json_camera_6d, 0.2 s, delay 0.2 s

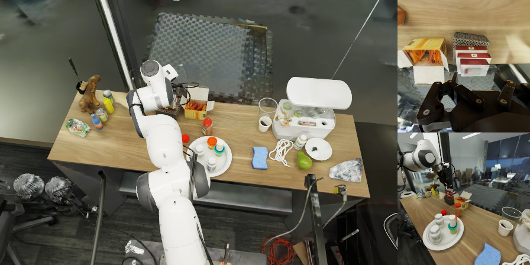R -166 -190 1333, 4 13 99, -99 -13 6, 82. Camera 1198, 0 -52 -85
{"arm": {"position": [-0.166, -0.190, 1.333], "rotation": [-0.138, 0.982, -0.128, -0.990, -0.132, 0.056], "gripper": 0.082}}

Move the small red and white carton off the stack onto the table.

{"arm": {"position": [-0.166, -0.189, 1.339], "rotation": [-0.135, 0.982, -0.134, -0.989, -0.125, 0.083], "gripper": 0.083}}
